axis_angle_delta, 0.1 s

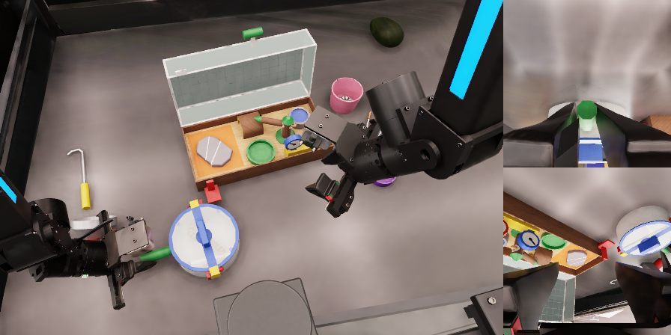R 274 -135 184, 35 43 -83, -71 70 7, 59. L 257 180 31, 6 -64 -77, 100 9 1, 17. Camera 32 38 713, 47 -11 -88, -24 -97 0

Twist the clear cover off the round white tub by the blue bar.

right position: 0.0 3.1 -1.0; rotation: 0.06 -0.13 0.99 8.1; gripper: 6.0
left position: -0.6 0.0 -0.1; rotation: -0.16 0.99 0.02 1.1; gripper: 0.0
